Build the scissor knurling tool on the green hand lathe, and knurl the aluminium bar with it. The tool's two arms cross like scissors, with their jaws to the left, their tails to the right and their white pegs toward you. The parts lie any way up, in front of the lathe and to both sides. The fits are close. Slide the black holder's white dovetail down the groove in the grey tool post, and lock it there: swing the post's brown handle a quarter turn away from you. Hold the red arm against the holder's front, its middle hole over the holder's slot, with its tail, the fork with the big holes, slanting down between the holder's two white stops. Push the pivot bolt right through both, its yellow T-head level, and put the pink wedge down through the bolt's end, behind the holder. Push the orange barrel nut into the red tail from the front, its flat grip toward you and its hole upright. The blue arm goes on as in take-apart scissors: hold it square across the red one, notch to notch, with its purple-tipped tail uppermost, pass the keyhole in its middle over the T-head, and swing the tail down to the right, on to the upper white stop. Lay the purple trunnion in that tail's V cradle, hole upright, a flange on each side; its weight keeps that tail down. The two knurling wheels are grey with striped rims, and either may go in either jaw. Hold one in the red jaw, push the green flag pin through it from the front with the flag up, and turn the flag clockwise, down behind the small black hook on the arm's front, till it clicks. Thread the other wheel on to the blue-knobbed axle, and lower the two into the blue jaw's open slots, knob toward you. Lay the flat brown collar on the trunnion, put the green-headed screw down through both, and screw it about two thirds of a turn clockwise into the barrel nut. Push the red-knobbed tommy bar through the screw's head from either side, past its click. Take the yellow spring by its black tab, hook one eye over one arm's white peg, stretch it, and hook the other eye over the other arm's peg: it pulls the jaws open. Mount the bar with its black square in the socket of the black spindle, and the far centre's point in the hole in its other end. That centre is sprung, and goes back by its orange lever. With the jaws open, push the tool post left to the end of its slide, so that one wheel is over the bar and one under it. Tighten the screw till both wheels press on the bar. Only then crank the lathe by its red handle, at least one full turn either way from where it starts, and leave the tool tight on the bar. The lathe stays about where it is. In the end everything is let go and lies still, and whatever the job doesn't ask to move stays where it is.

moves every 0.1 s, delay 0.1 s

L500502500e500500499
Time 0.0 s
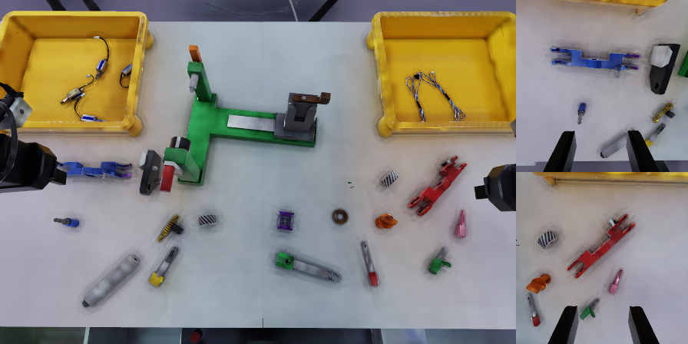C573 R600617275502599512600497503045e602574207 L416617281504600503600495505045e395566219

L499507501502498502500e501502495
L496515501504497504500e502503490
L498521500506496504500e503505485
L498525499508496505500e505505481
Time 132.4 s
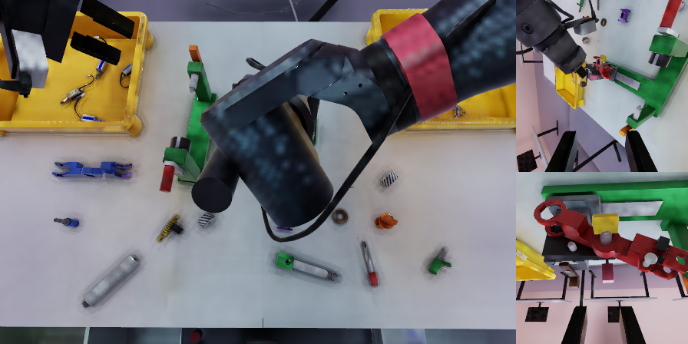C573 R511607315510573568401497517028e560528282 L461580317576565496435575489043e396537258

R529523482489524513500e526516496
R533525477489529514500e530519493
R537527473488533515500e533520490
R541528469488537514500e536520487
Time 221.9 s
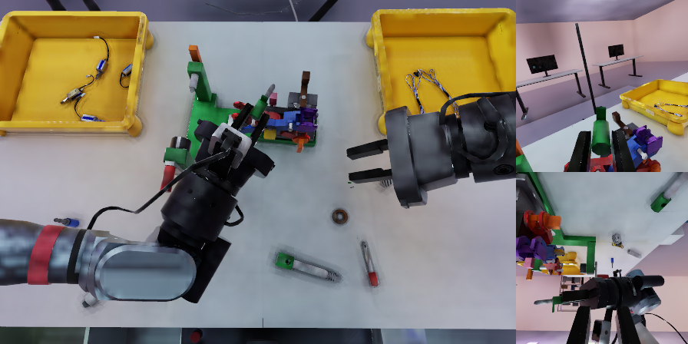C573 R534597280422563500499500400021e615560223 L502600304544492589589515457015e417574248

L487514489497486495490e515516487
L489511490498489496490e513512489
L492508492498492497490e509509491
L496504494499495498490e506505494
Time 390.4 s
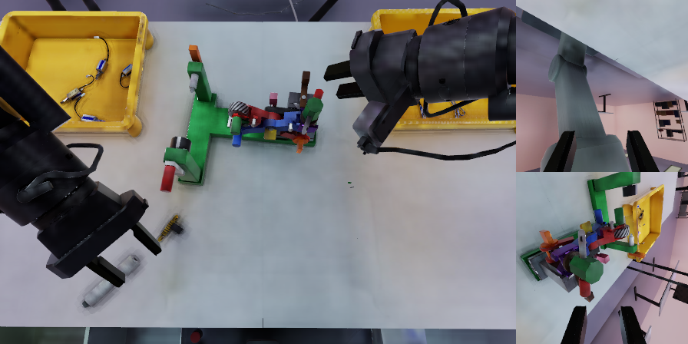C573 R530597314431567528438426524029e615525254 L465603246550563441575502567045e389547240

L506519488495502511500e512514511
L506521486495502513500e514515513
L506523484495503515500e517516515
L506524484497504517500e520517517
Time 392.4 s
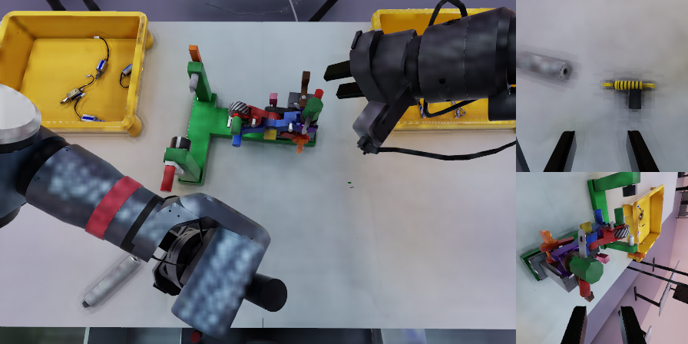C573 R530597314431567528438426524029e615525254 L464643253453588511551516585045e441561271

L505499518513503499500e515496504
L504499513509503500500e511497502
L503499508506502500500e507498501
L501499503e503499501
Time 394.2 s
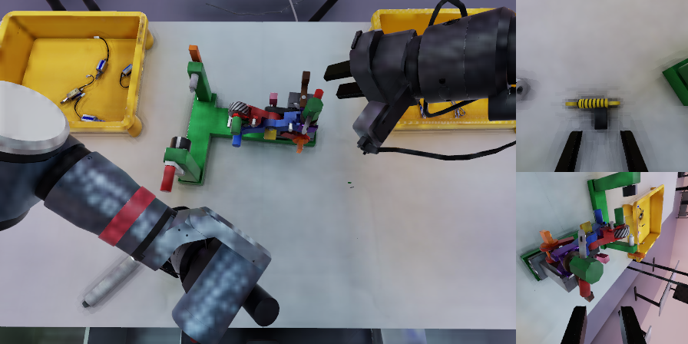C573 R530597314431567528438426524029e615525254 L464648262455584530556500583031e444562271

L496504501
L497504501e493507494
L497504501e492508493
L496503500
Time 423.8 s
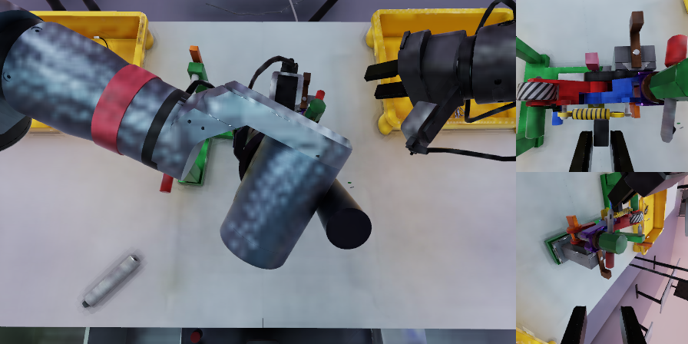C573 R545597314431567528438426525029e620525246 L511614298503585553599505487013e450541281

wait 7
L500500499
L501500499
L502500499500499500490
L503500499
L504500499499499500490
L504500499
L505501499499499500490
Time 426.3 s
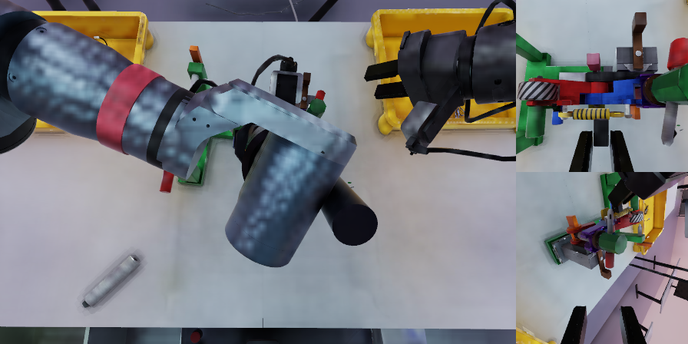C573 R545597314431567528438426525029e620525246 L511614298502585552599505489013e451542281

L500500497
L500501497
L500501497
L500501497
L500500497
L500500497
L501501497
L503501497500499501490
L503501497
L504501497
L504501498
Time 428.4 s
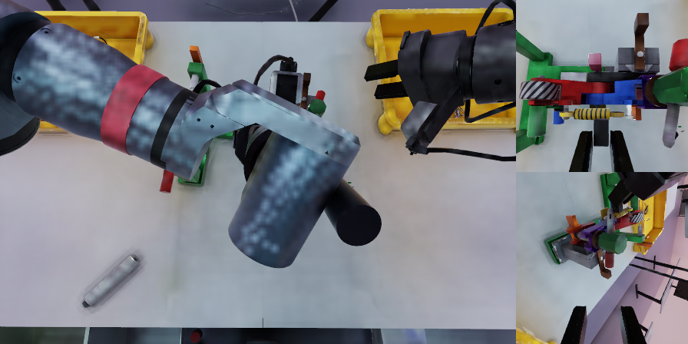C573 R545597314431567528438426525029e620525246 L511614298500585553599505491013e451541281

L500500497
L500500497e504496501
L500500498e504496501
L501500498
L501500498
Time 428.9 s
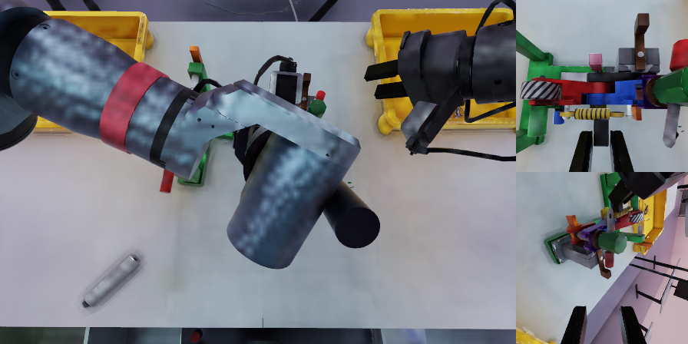C573 R545597314431567528438426525029e620525246 L511614298500585553599505491013e452541281

L501500498
L501500498
L502500498
L503500498
L503500498500500501490
L504500498
L504500498
L504500498
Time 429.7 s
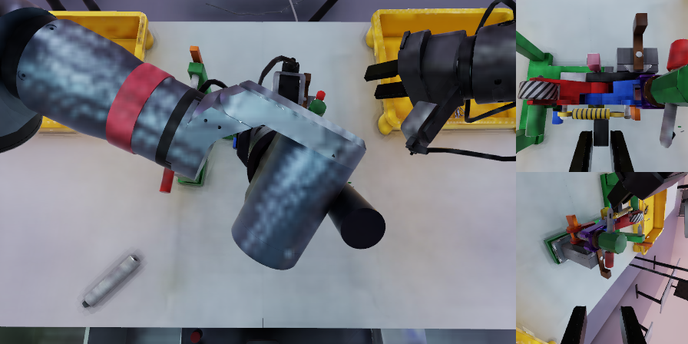C573 R545597314431567528438426525029e620525246 L511614298500585553599506491013e453541281

L505500498500499500490
L500500500
hold
hold
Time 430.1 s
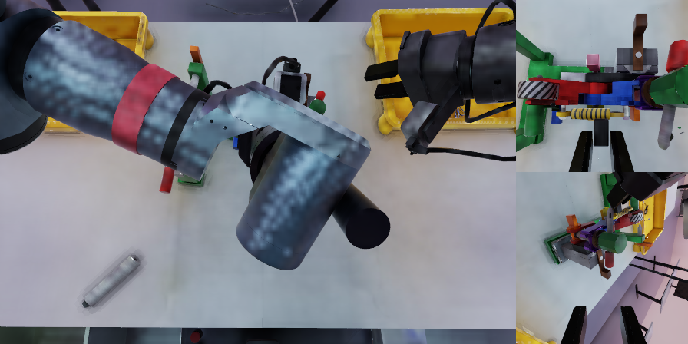C573 R545597314431567528438426525029e620525246 L512614298499585553599506492013e453541281

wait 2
L499500500
L498500501
L498501502499501500490
L498501502
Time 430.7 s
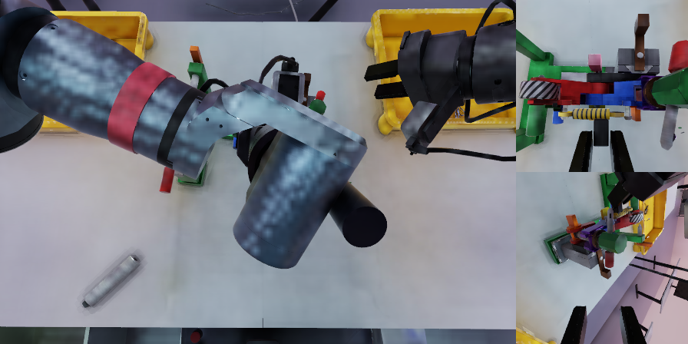C573 R545597314431567528438426525029e620525246 L511614298499585553599506491013e453541281

L497500501500502500490
L498499500500505500490
L497500500500505500490
L497500500500504500490
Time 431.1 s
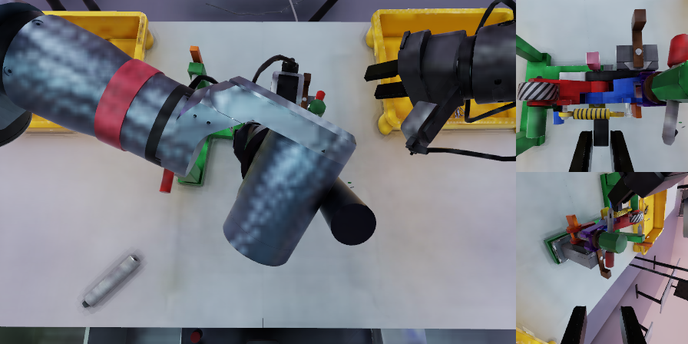C573 R545597314431567528438426525029e620525246 L511615298502586551599506486013e450540282

L498500500500505501490
L498499500500506501490
L498499500501506500490
L497499500501506500490
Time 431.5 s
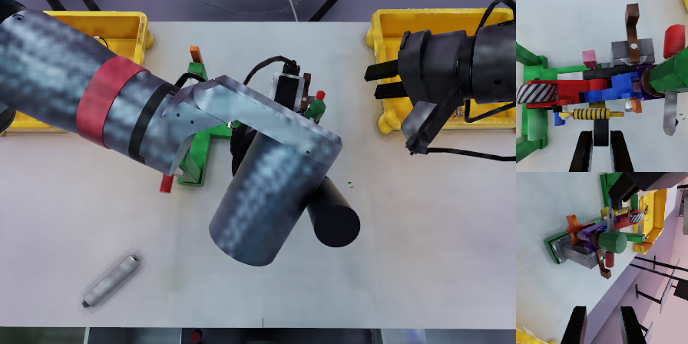C573 R545597314431567528438426525029e620525246 L510615297506586551598506479013e448539282

L498500500500505500490
L498500500500505500490
L498499500500506500490
L498499500500506501490
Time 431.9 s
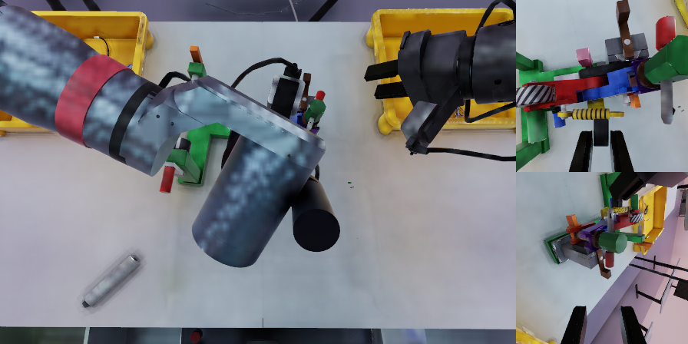C573 R545597314431567528438426525029e620525246 L510615296510586550595506470013e445538282

L498500501501504501490
hold
L499499502
hold
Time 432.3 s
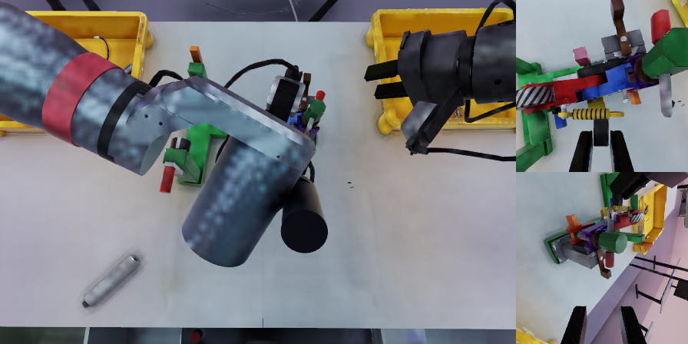C573 R545597314431567528438426525029e620525246 L509615296512586549594506466013e444537282

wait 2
L501500502
L502500503
L503500502
L504500501
L505500501500498500490
L504500501
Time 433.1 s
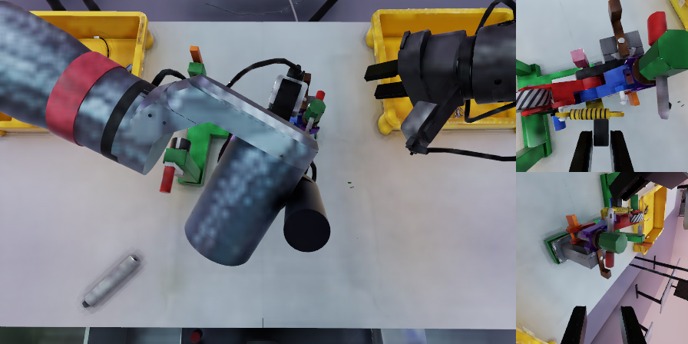C573 R545597314431567528438426525029e620525246 L510615296511586550594507467013e445537282

L504500500
L503499501
L503499501500498500490
L503500501
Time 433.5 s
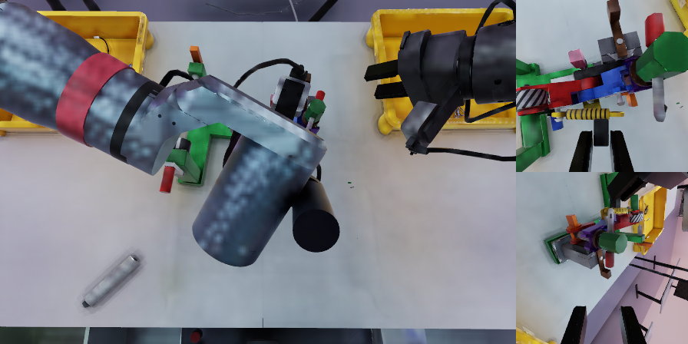C573 R545597314431567528438426525029e620525246 L511615296511586550594507467013e446537282

L504500500
L503500501500498499490
L504500501
L504500500
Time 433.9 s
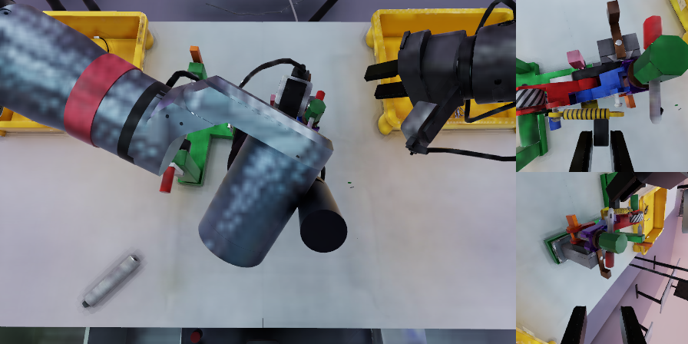C573 R545597314431567528438426525029e620525246 L512615296511586550595506469013e447538282

L503500500
L503500500500498500490
L503500500
L503500500
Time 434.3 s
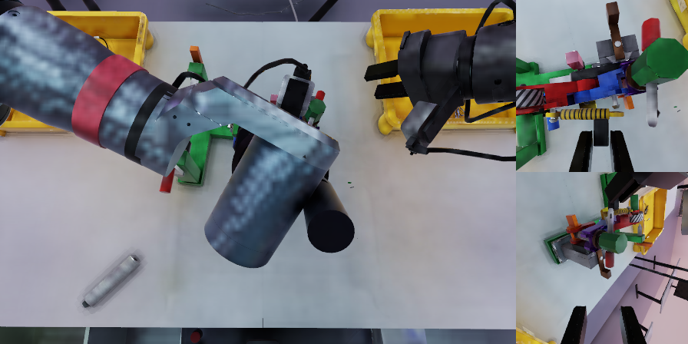C573 R545597314431567528438426525029e620525246 L513615296510586550595506470013e448538282

hold
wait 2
L501501501501497500490
L501501502501495499490
L502500501501496499490
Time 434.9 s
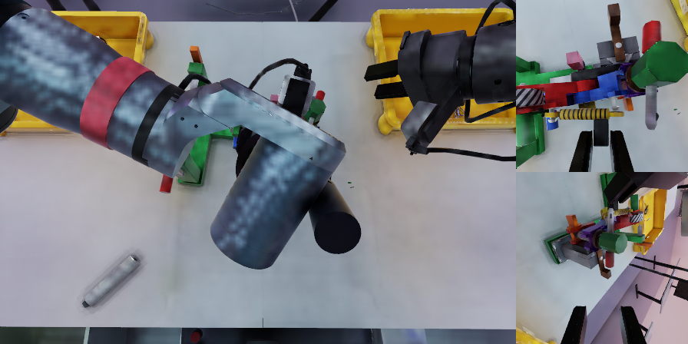C573 R545597314431567528438426525029e620525246 L514615297509586551596506473013e450539282

L501500502500495500490
L502501502500495500490
L502501502501494500490
L502500502501495500490
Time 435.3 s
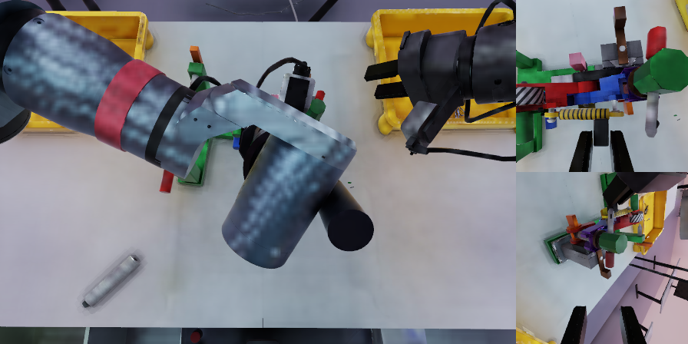C573 R545597314431567528438426525029e620525246 L514615297505585552598506481013e452540282

L502500502500496500490
L502500502500495499490
L502499502501495499490
L502500502501495500490
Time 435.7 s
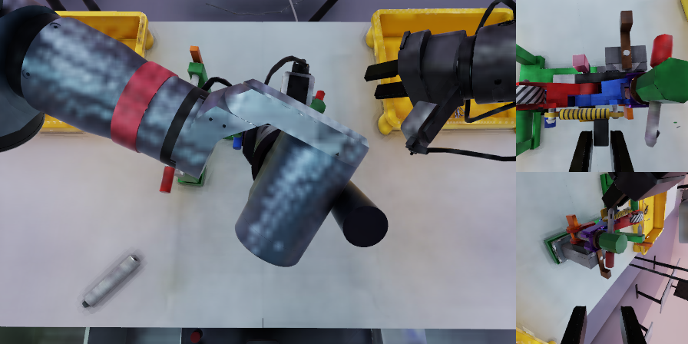C573 R545597314431567528438426525029e620525246 L514615298502585552599506486013e454540281

L501500502500495500490
hold
hold
hold
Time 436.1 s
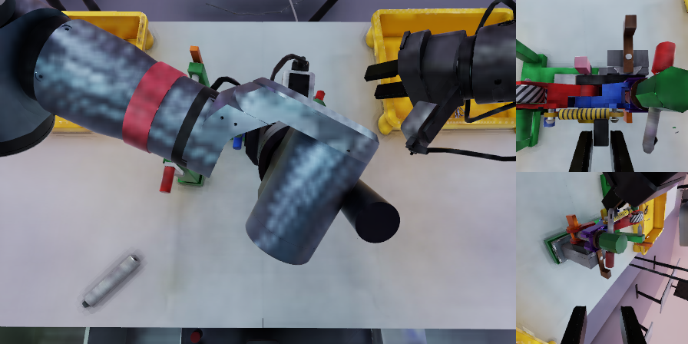C573 R545597314431567528438426525029e620525246 L515615299500585553599506490013e455541281

hold
L500500500500500500514
L500500499500500500511
L500500499500500500507
hold
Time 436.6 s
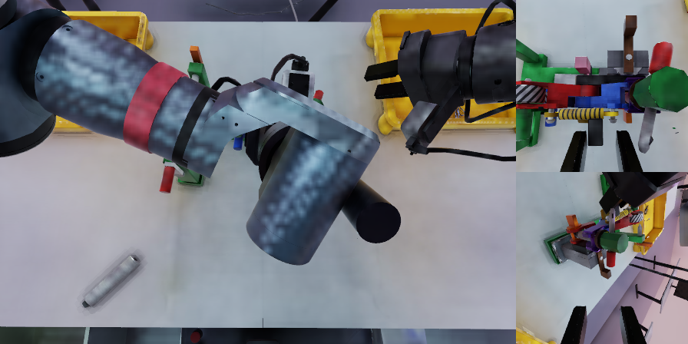C573 R545597314431567528438426525029e620525246 L515615299500585553599506491024e455541281

hold
hold
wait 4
L500478495
L500455490
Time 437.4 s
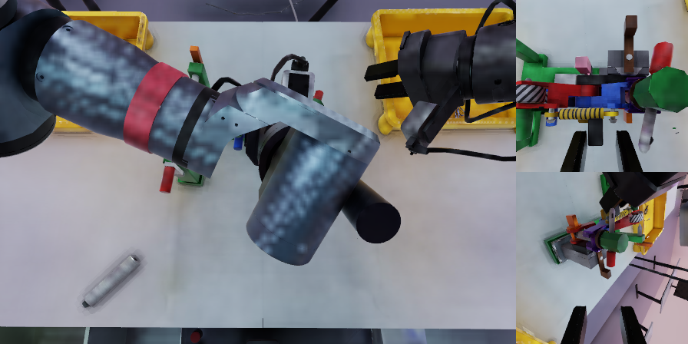C573 R545597314431567528438426525029e620525246 L514613298500585552599506491024e455540281

L502465497
L500489503e500489502
L497499503
L497499503
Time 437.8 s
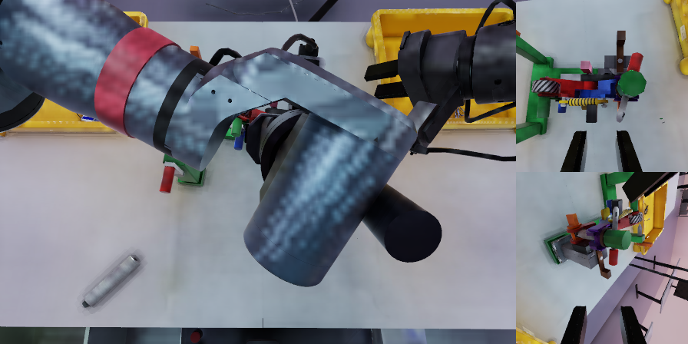C573 R545597314431567528438426525029e620525246 L515603295501585552599505490024e455535283

L497500503
L498500502
L499500502
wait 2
L495501501e495501500
L482503502497498501500e482505500
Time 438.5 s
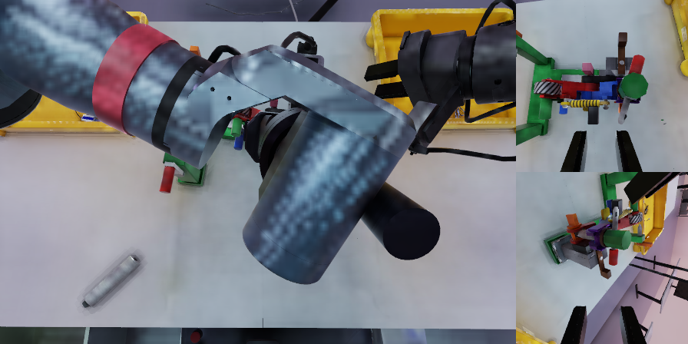C573 R545597314431567528438426525029e620525246 L514603297500585553599506491024e452535282

L465507500493497502500e463511499
L448509500491496502500e447514495
L434510497490496502500e434515488
L423509493490495504500e428513479
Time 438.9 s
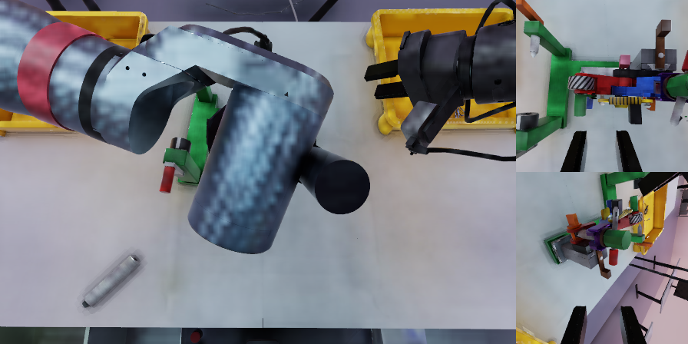C573 R545597314431567528438426525029e620525246 L498606297496590544599508493024e438538281

L416508488491495506500e427509471
L414505482492496507500e430502464
L416501477493497509500e437494460
L424497475494499510500e447489460
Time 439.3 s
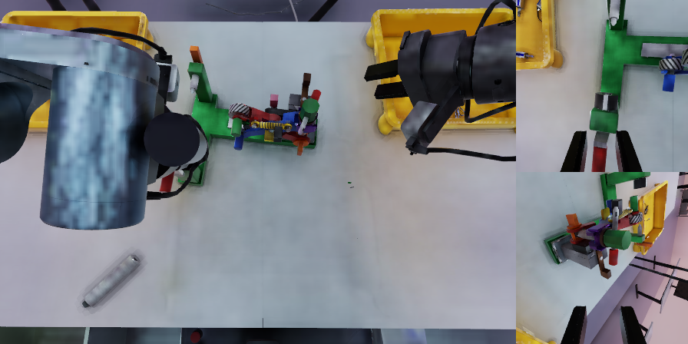C573 R545597314431567528438426525029e620525246 L459608290483594531598519496024e408540267

L436495476495500509500e459486464
L452494479497500507500e471486472
L472496486498500505500e484490483
L490498495e495497494
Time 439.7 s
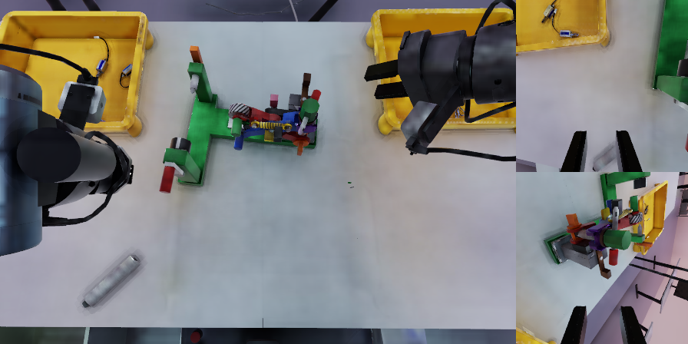C573 R545597314431567528438426525029e620525246 L440606283474593527596528495024e394536256

hold
hold
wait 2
L501502498e499501498
L501508497500502498500e496503494
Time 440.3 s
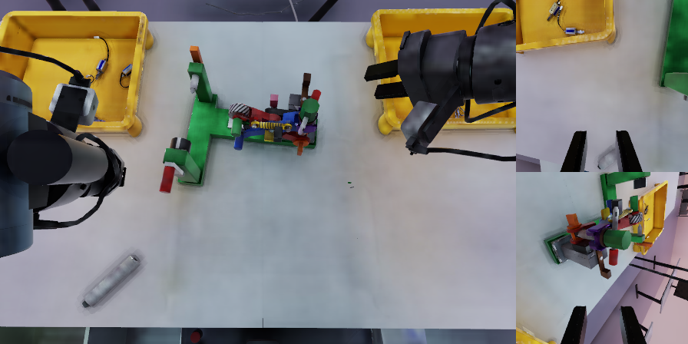C573 R545597314431567528438426525029e620525246 L438606282473593526595529495024e393535255

L501516496499503496500e493506488
L498522493499504496500e491508483
L495527491500505496500e489510478
L493531487499506495500e488510473
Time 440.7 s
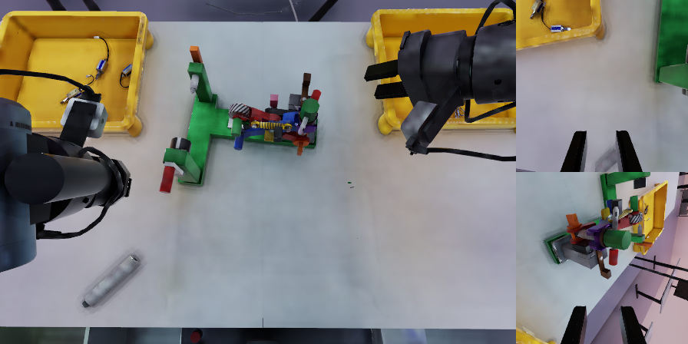C573 R545597314431567528438426525029e620525246 L439613280480594528596524488024e390538249

L491533483499507496500e487508470
L489533479499509497500e488506468
L488533474499511497500e488503465
L485531470500512498500e489500463
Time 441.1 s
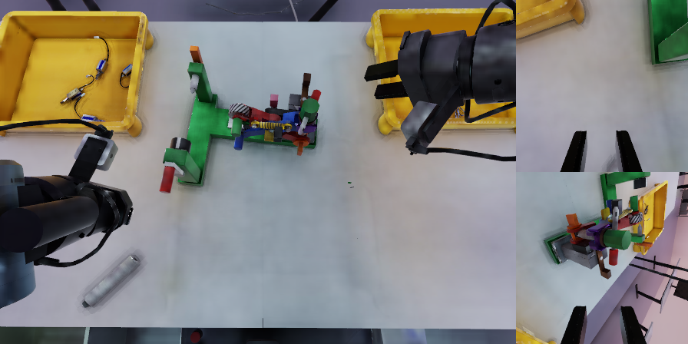C573 R545597314431567528438426525029e620525246 L437626273491595530595517474024e386541237

L485528464499514499500e490496464
L487524460499516500500e492493466
L488520458499516500500e493490468
L490516456498516499500e494488471
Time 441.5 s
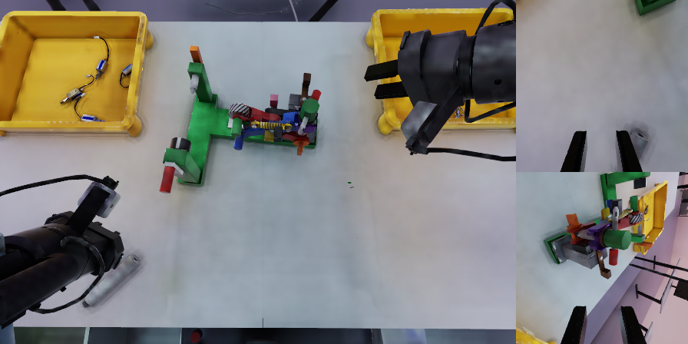C573 R545597314431567528438426525029e620525246 L434636259501595531587515452024e382540223

L491512457497516500500e496487475
L493509460497514500500e497488480
L495506466498511499500e498489485
L495504473498509500500e499491489
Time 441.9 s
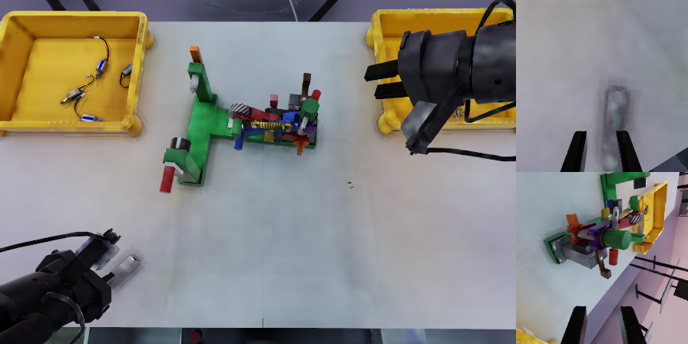C573 R545597314431567528438426525029e620525246 L432640243510596528574511434024e380535213

L496502484498505501500e499495494
L497501494e500498498
L498501500
hold
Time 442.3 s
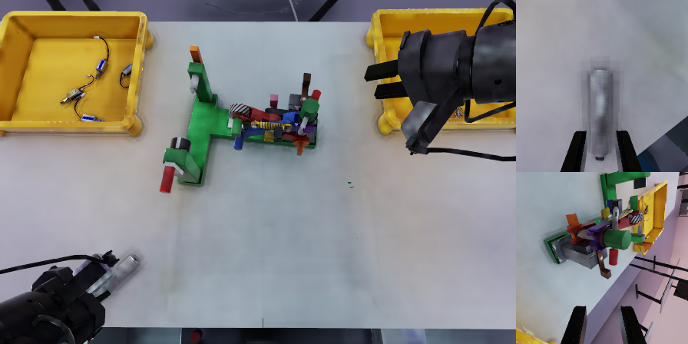C573 R545597314431567528438426525029e620525246 L431641237512596525570510429024e380533211

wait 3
L499504501500501500516
L500508502500501500516
L501509502500500499508
L502506501
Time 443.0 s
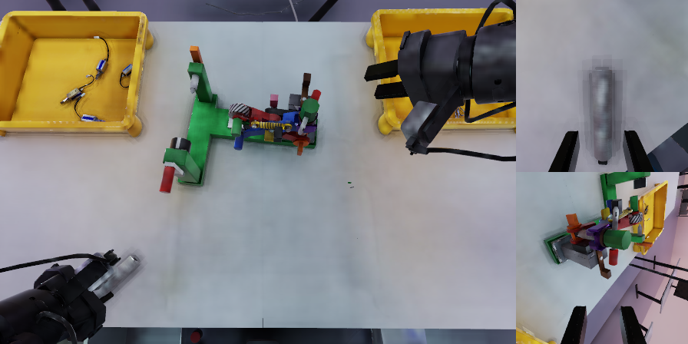C573 R545597314431567528438426525029e620525246 L431643238512596525569510428039e380535211

L501505500
L502506501
L502506501
L502506501
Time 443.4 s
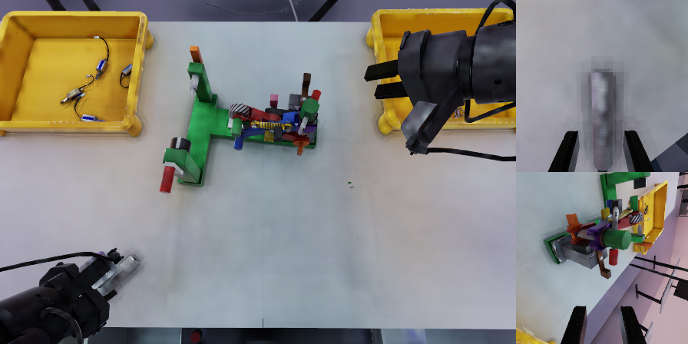C573 R545597314431567528438426525029e620525246 L431645238512596525569510428039e381537210

L502506501
L502505501
L501504500
L501504500
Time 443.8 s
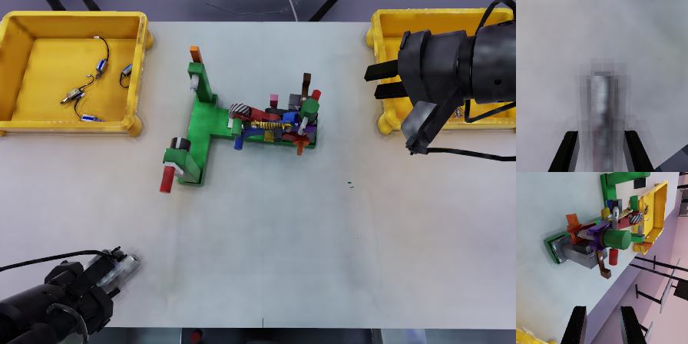C573 R545597314431567528438426525029e620525246 L431647239512596525569510428039e381539210

L501504500
L502503501
L502503500
L501503500
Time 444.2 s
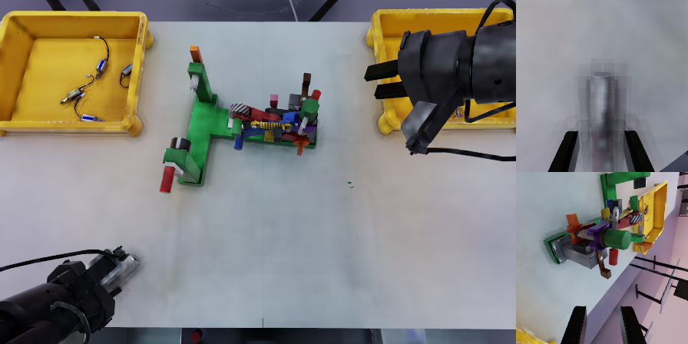C573 R545597314431567528438426525029e620525246 L432649239512596525569510428039e381540210

L501503500
L501503501
L501503500
L501503500
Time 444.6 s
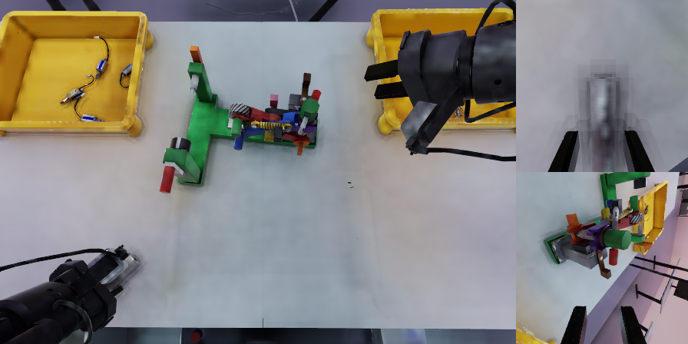C573 R545597314431567528438426525029e620525246 L432650240512596525569510428039e382541210

L502503500
L502503500
L501502500
L501502500
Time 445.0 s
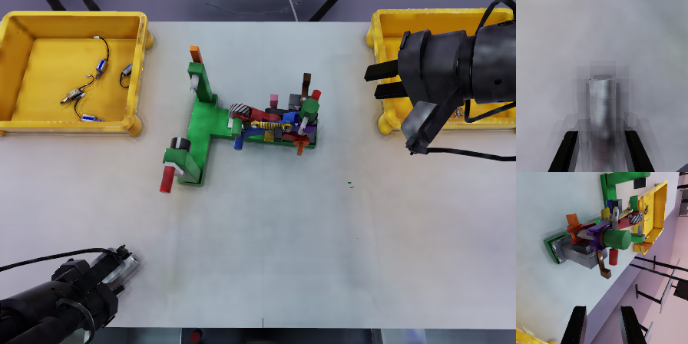C573 R545597314431567528438426525029e620525246 L432651240512596525569510428039e382542210

L501502500
L501502499
hold
hold
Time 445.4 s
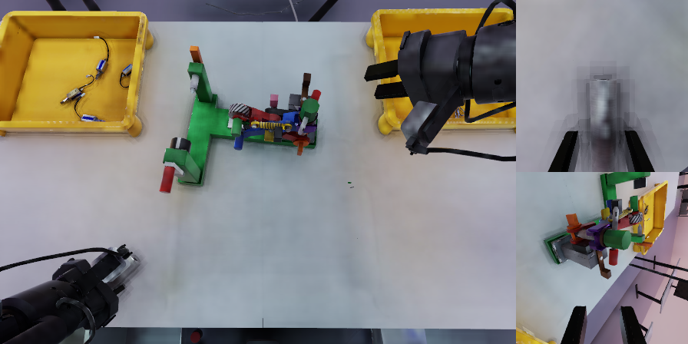C573 R545597314431567528438426525029e620525246 L432651240512596525569510428039e382542210

hold
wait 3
L501500500500499500461
L501500500500499500461
L500500500500500500477
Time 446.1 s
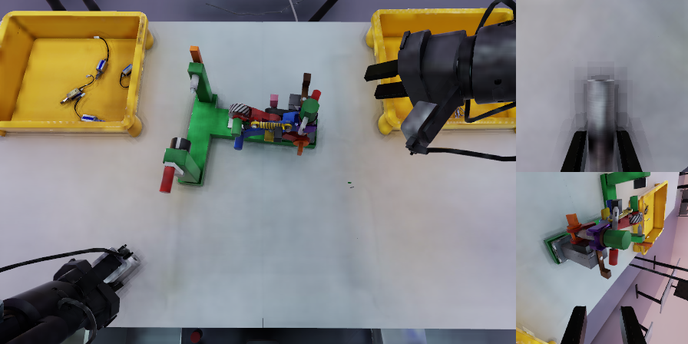C573 R545597314431567528438426525029e620525246 L432651240512596525569510429023e382542210

L500500500500500500477
L500499500500500500477
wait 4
L500499504e500500501
L499496514502497501490e500501503
L498491529503495502490e500502506
L501486542504494501490e500503510
